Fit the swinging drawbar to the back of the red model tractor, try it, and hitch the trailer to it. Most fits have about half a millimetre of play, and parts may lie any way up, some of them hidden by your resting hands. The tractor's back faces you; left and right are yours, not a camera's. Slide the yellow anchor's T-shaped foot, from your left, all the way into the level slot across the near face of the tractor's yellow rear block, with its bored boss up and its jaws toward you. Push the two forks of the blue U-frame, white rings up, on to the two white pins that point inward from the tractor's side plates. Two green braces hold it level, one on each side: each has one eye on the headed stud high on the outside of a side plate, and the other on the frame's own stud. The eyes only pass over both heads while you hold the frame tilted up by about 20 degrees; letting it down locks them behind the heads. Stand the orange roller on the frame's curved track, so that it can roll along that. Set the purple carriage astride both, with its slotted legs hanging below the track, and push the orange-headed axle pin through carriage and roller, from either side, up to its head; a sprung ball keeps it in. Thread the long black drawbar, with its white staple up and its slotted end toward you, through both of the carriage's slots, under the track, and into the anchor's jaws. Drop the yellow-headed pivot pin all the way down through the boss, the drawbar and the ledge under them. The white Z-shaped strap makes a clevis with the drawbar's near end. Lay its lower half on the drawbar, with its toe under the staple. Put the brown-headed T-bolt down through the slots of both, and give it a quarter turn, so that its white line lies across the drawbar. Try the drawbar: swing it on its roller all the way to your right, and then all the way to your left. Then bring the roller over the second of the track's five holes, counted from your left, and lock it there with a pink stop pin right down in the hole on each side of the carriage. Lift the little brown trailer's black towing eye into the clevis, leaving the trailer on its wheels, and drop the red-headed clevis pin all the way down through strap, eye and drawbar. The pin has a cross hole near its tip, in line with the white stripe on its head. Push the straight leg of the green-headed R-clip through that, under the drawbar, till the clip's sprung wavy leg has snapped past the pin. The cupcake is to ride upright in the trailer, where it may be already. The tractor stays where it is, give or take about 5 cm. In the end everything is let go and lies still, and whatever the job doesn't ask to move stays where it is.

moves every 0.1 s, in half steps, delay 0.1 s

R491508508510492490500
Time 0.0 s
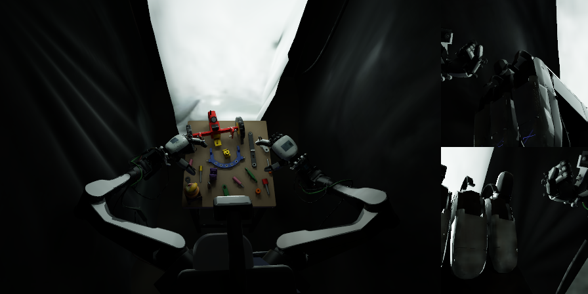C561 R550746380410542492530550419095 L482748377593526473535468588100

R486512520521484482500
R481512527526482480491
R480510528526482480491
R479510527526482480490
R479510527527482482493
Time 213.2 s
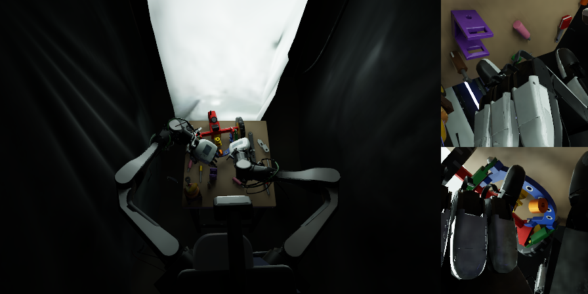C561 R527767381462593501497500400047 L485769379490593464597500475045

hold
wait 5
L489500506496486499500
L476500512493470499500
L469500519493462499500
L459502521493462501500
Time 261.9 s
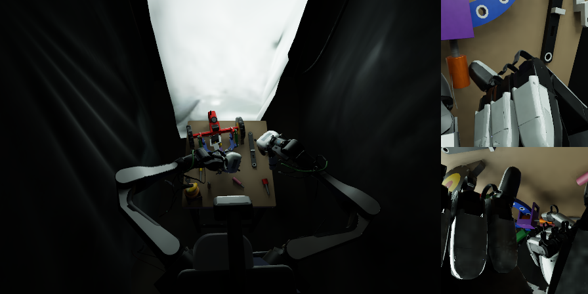C561 R558760381461585466531477408065 L505776385475595516597524509014

hold
L499498507
L498498513
L497498517
L497498517
L497498517
L498498518
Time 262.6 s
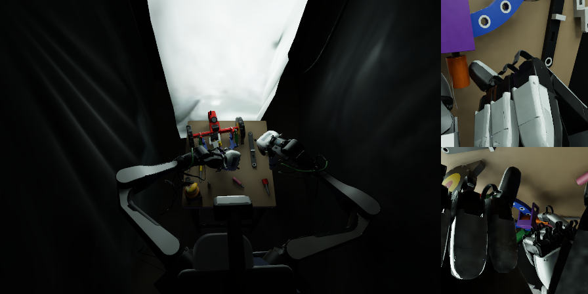C561 R558760381461585466531477408065 L505776388474596515597524509014

L500498514
L501496507
L500498506
L500498503
L500498503
L501498504
L501498504
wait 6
L506498500501496499490
L510496499501494499490
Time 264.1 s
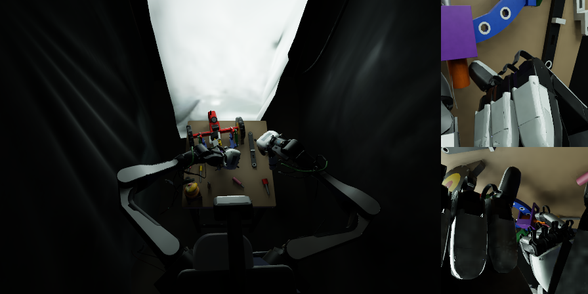C561 R558760381461585466531477408065 L505776389474596514596525511014

L511496497
L510496499
L507498496
L506498494
L506498494
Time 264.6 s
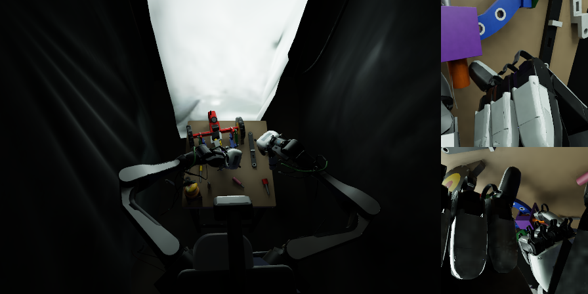C561 R558760381461585466531477408065 L506776389474595515596524511014

L506498494
L504500496
L503500497
L501500496
hold
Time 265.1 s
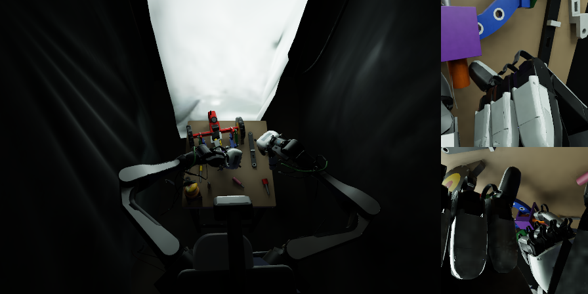C561 R558760381461585466531477408065 L507775389475596515596524511014

hold
hold
hold
L499500501
L500500506
L500500506501500499519
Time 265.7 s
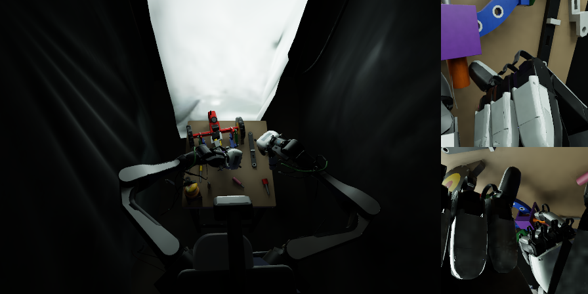C561 R558760381461585466531477408065 L507775389475596514597524511014

L499500504501498499519
L499500501500498500516
L499502499499500501509
L499504499499500501507
L499504499499500501505
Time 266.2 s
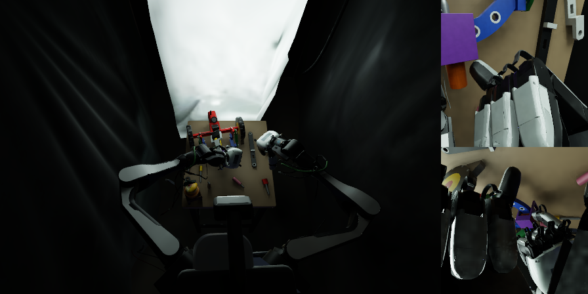C561 R558760381461585466531477408065 L507775390475596516597523512023

L497502500500500500505
hold
hold
hold
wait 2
R521494521499500499491 L502492482
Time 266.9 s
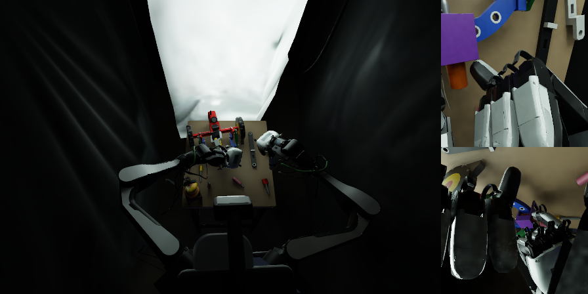C561 R558760381461585465531477408065 L507775390475596516597523512024

R541488541499500499491 L505482465499500501500
R549484553500504500494 L507476459
R553484554501504501484 L524478473501504499500
R555484556501502501486 L540484486504506496500
R549484553500504503490 L545490492504506496500
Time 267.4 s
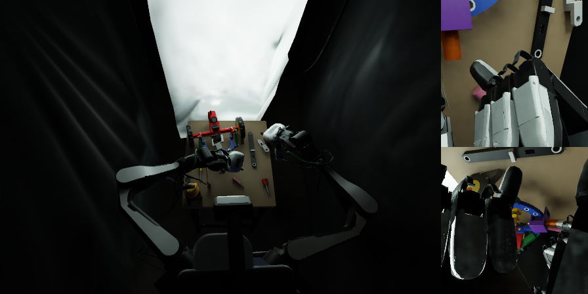C561 R568757392463586465533477408050 L509771384475596515596523512024

R529492533 L559502503504506493506
R510498513 L573514515506506492506
L570518523506506492506
L572522519504506493506
L573520518504504493506
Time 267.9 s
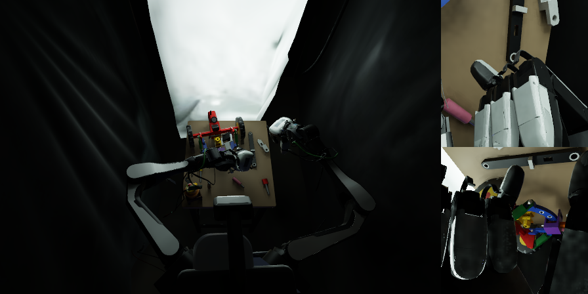C561 R572756396461586466531477408048 L522773388481596520598517509027

L572518516504504493505
L551512509503504494505
L541510507501502496506
L537510506501502496506
L534508509503502494505
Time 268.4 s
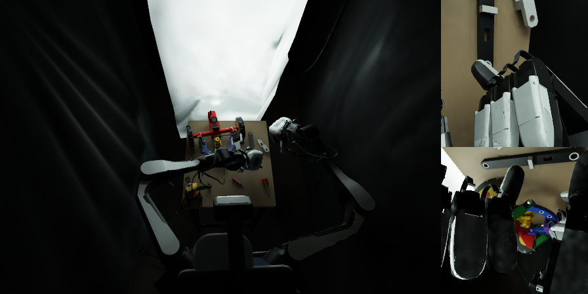C561 R572756396461585465531477408048 L533776391485596523599513508029

L531508506
L527506505
L521504504501500499500
L521504504
L518504504503500497500
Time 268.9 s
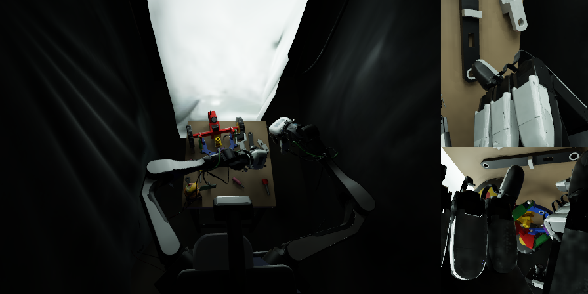C561 R572756396461585465531477408048 L539777392488596525599511507029

L518504504
L514504503
L510502502
L506502500
hold
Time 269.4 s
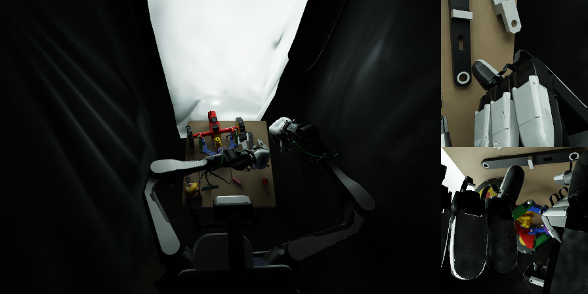C561 R572756396461585465531477408048 L541778393488596526599510508029

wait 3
L514518489500502497500
L524534479
L527542471
L520528478
L516522487
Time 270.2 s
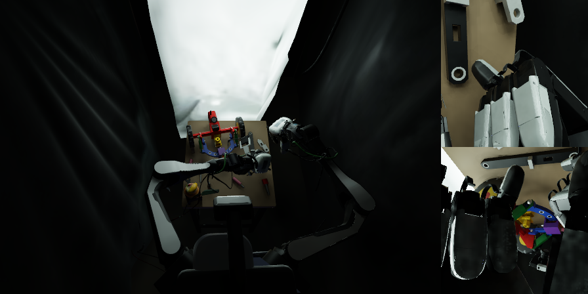C561 R572756396461585465531477408048 L545784389489596525599509507029

L510524493
L507524496
L504524493
L506518494
L504514499
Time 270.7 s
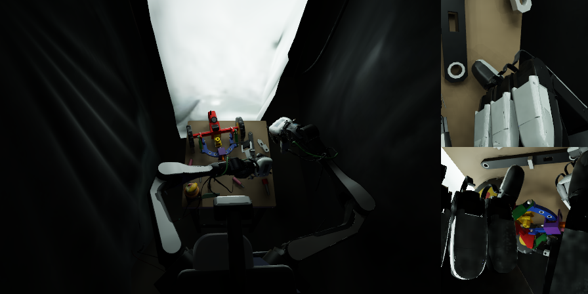C561 R572756396461585465531477408048 L546789388489596526599509507029

L504514499
L501516499
L501514499
L500508500499500499494
L500506500499500499494
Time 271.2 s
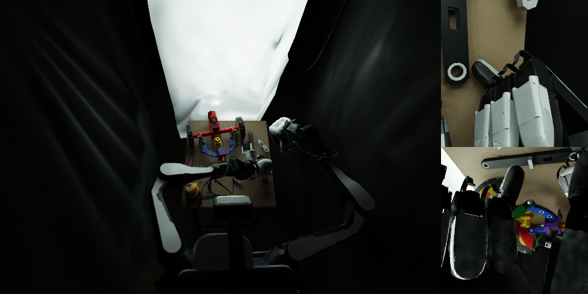C561 R572756396461585465531477408048 L547791388490596526599508506029

L499506499499498499492
L496504499500498500494
L496504499500500503475
L497504497500502503478
L499502499499500501483
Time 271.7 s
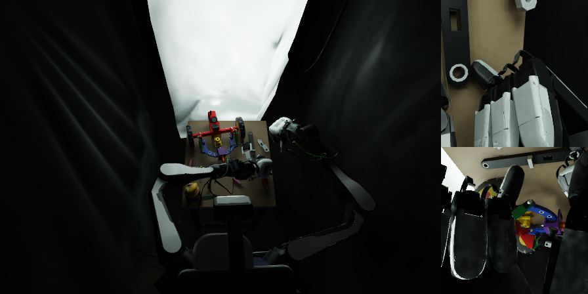C561 R572756396461585465531477408048 L547792389491596526599508506021

L499502499499498501483
L499502499499500501483
hold
hold
hold
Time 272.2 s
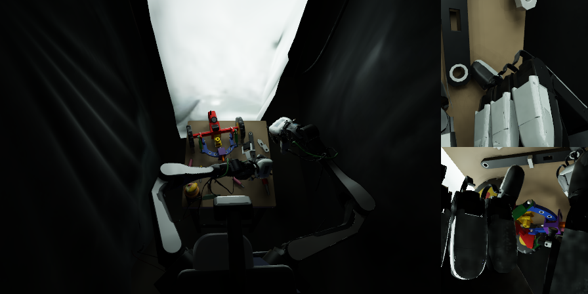C561 R572756396461585465531477408048 L547792389491596526599508507021

hold
L496472499
L494442497
L499448499
L500440492504502499490
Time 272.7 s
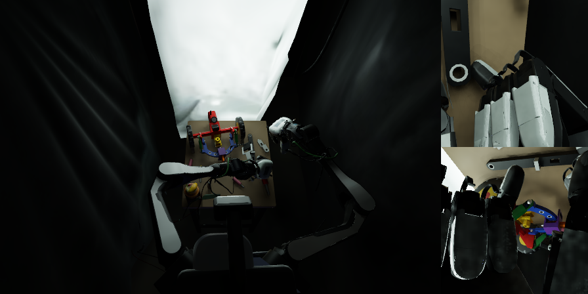C561 R572756396461585465531477408048 L546787385489597522599510506021

L493436473504502501490
L498436466504506501490
L499434462506508500490
L495436455503506503490
L491436450503506503490
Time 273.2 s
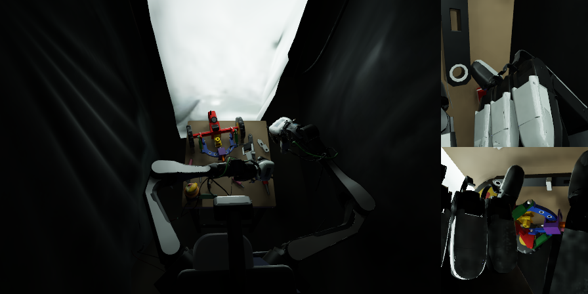C561 R572756396461585465531477408048 L543777376484597520599515505021

R494506486496506507500 L489442446506504503490
R489512474489510514500 L486446443508504503490
R488514470487510515500 L486452446507504504490
R493516470486512514504 L482462442507504504490
R495516469484512515500 L478466440507502504490
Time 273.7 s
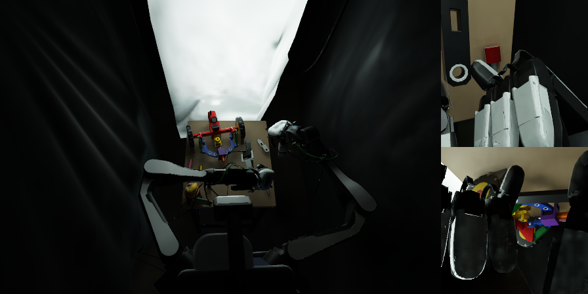C561 R569758391450578462527472408048 L539768362479596521598520506021

R493516470486510514500 L477472439507504504490
R493516473486510511500 L475480438507502504490
R493516473486512511500 L472486437507500504490
R490514470484512513500 L468492433506502506490
R496510482490508507500 L483494457504504501490
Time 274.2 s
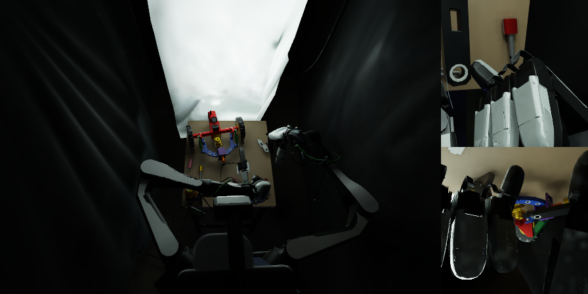C561 R565762384438566458523463410048 L531765347473594523596525510021

R497512480489508506506 L481498457504502499490
R492514474484510510506 L472500452506496497490
R490514470483510511505 L469500443504498499490
R490516467480512511507 L469524452500498497490
R489518463477516511507 L469544469499496493490
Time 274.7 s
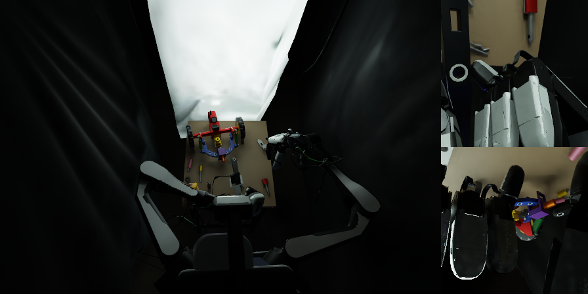C561 R562764378429554455519453414049 L524767336474594522596523514021

R493516473484512507506 L475542483499496496490
R495516474484510507508 L473548501499496499490
R489516472480512508507 L479552518501496496490
R492516472482512507506 L479550524501496496490
R488518467480512505508 L476538535
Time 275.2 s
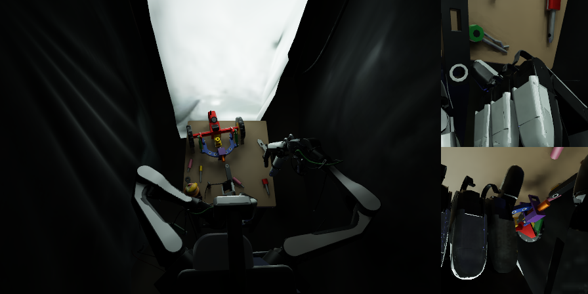C561 R560768371420541456514441420053 L518780335476595519596521520021

R481522460474516508507 L481524549
R478524455470516510509 L491508542
R482526453470516507508 L496500524
R485524459473516507509 L503496509
R486520463477512505508 L506496503
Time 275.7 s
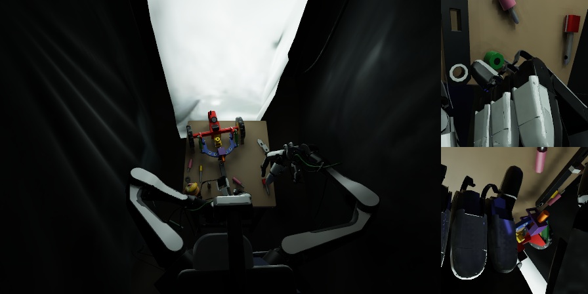C561 R555772361411525461508425434059 L514783342475595519595521521020

R488518470480510503507 L507496501
R493510482489506500505 L507494501
R493508484490504501507 L506496503
R493508484491506503507 L504498501
R494510486490506501506
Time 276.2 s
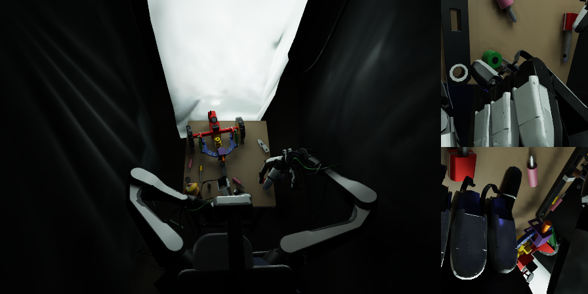C561 R553775356408518465505418443063 L515783342476595520596521520020

R494508486492506500505
R494508486490506501505
R495508483491504503505
R497508489493504501500
R497504494
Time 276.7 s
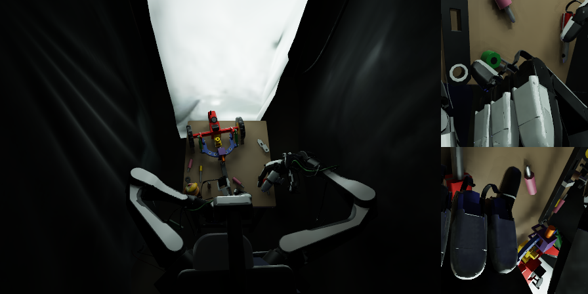C561 R552776353406515468504414448064 L515783342476595520596520520020

hold
hold
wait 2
L499496507500498497490
L498494513500496494490
L500492517500496494490
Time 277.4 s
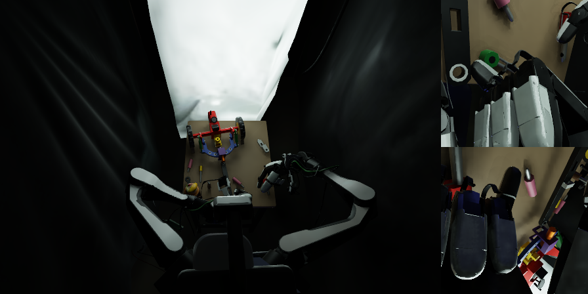C561 R551776353406514469504414449065 L516782342478596519596518520020

L496494516
L494496517
L496500516
L494500517
L494500511
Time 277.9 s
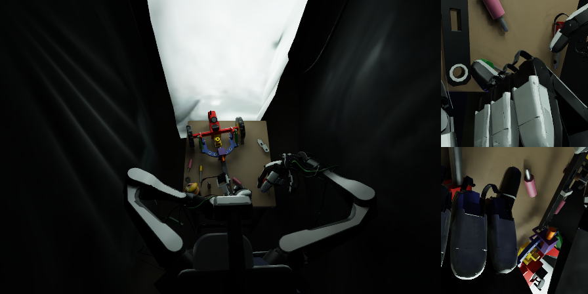C561 R551776353406514469504414449065 L515782346479596519596517521020

L494500506
L497500503
hold
hold
L491504514503500489490
L486506522504502482490
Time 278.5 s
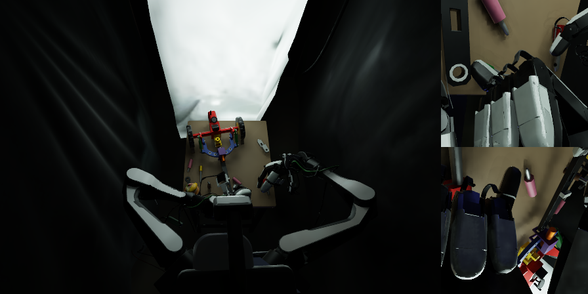C561 R551776353406514469504414449065 L516781346483597519597513521020

L476506524506502489490
L473506527504498496490
L481506524
L486504520500498497490
L490504515
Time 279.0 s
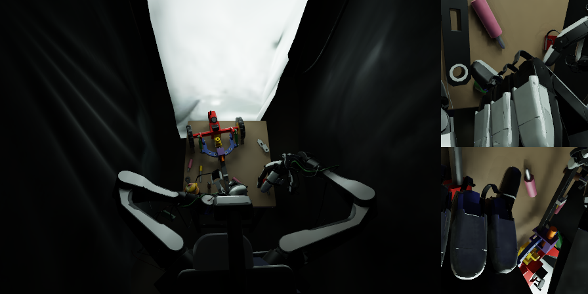C561 R551776353406514469504414449065 L513782351490597522598505521020

L491502514
L493500515500500500490
L496500516
L497500511
L497500506
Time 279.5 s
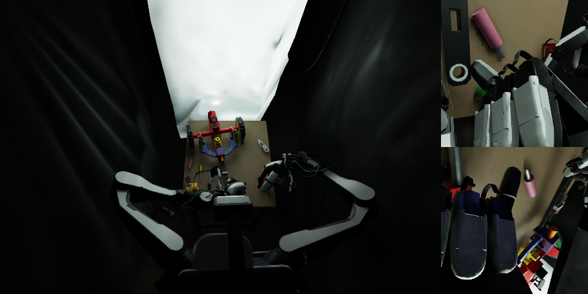C561 R551776353406514469504414449065 L513782354491597522598504520020

L497500506
L499500504
hold
L497500503
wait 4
L494500520
L491500537503498500490
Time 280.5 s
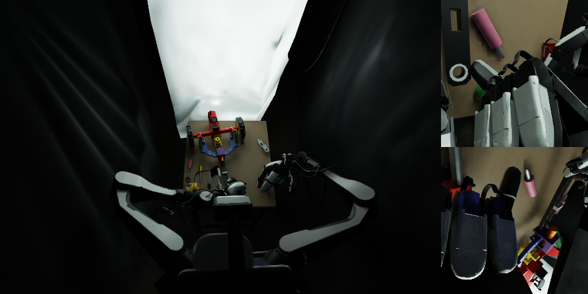C561 R551776353406514469504414449065 L513782354491597521598504520020

L488500548
L491500540
L497498528
L501498521
L501498516
